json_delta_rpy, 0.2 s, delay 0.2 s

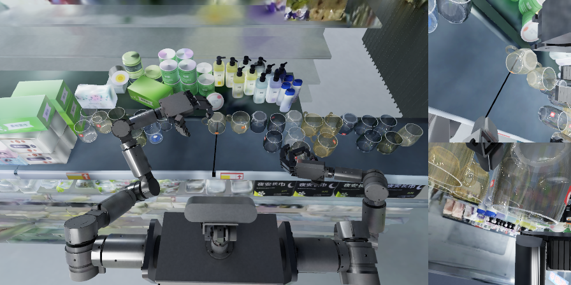R 436 -349 90, 96 -17 -24, -22 -95 -22, 73, tips -58 -53 144, -87 -146 147, -54 -150 141, -6 -90 63. L 498 105 211, -10 -21 -97, 82 -58 4, 99, tips -59 60 142, -81 168 130, -61 199 127, -11 105 33. Camera -160 7 1013, 57 2 -82, 2 -100 -1

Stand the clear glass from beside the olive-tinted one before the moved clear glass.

{"right": {"position": {"x": -0.2, "y": -0.6, "z": -14.6}, "rotation": {"roll": 0.1, "pitch": 0.2, "yaw": 0.0}, "grip": 0.17}, "left": {"grip": 0.79}}
